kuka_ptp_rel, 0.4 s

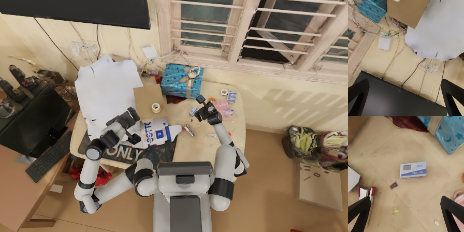R joints 0 28 -11 -140 -21 81 -55, 476 -127 145, 47 40 -79, 64 -77 0, 87. L joints 41 73 126 -140 30 -35 -92, 280 254 468, 77 2 -63, -35 85 -40, 89. Camera -153 21 1267, 47 2 -88, -1 -100 -2

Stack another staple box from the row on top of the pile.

END
